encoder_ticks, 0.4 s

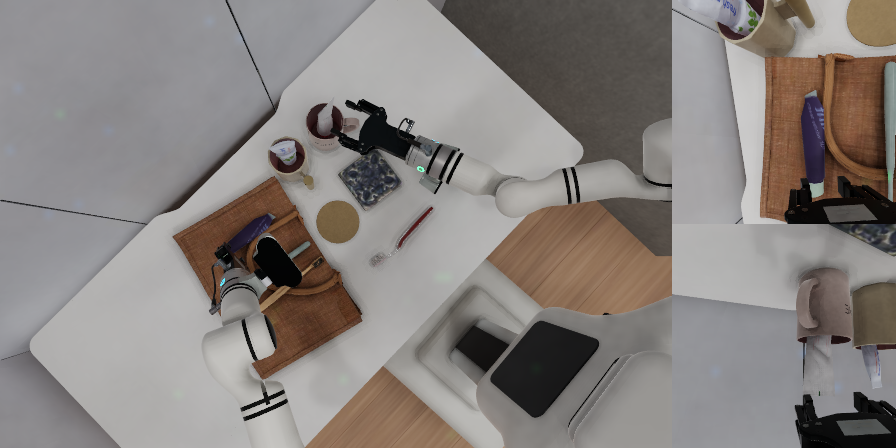R joints 27 106 -142 -72 -69 37 295, 524 -107 176, 94 25 -22, -27 96 -8, 52. L joints -49 -95 118 52 -48 -52 71, 515 235 86, 44 -4 -90, -89 13 -44, 37. Camera 369 82 916, 5 -5 -100, -73 -69 0
2353,3258,428,1230,1268,2470,5401,52,1495,963,3387,2641,1501,1453,2854,37

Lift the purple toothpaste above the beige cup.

2353,3258,428,1230,1268,2470,5401,53,1467,928,3386,2545,1483,1500,2904,36
